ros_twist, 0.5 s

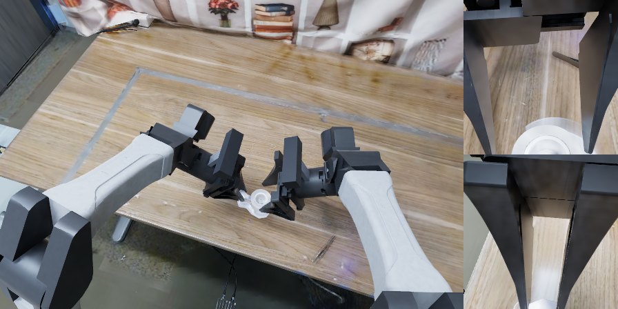R 408 -6 102, -14 85 -50, 99 15 -2, 61. L 402 51 93, 2 -86 -51, -100 -4 2, 17. Camera 147 -4 733, 47 14 -87, 29 -96 0

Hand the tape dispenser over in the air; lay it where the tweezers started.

right_twist: {linear: {x: -0.026, y: -0.033, z: 0.002}, angular: {x: 0.01, y: -0.01, z: -0.35}}
right_gripper: {position: 0.041}
left_twist: {linear: {x: 0.059, y: 0.107, z: -0.008}, angular: {x: 0.00, y: 0.00, z: 0.32}}
left_gripper: {position: 0.000}
